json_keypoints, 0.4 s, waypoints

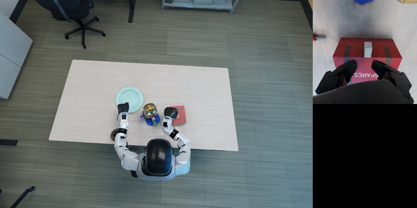R 340 -94 96, 6 -35 -93, 98 17 0, 26, tips -9 66 130, -10 97 128, -47 41 57. L 350 271 41, -2 12 -99, 100 -2 -3, 88, tips 11 32 122, 11 138 130, 45 46 56. Camera 65 16 1132, 32 1 -95, 8 -100 1
{"right": {"points": [332.6, -51.1, 208.2, 317.6, -97.5, 96.2, 362.7, -89.5, 96.2], "thumb": [-9.3, 65.8, 129.8], "index": [-9.8, 97.2, 128.5], "middle": [-47.3, 40.7, 57.2]}, "left": {"points": [353.2, 256.3, 159.8, 404.3, 269.8, 39.3, 296.3, 272.5, 42.3], "thumb": [11.0, 32.5, 122.3], "index": [11.2, 137.7, 129.8], "middle": [45.0, 46.1, 56.3]}}

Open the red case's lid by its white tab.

{"right": {"points": [338.5, -49.5, 209.4, 319.2, -95.2, 96.9, 371.6, -87.1, 97.1], "thumb": [-9.2, 66.5, 129.6], "index": [-9.7, 96.6, 128.4]}, "left": {"points": [357.8, 248.9, 159.6, 414.0, 264.2, 40.2, 300.1, 268.8, 41.5], "thumb": [10.9, 32.8, 122.4], "index": [11.1, 137.2, 129.9]}}
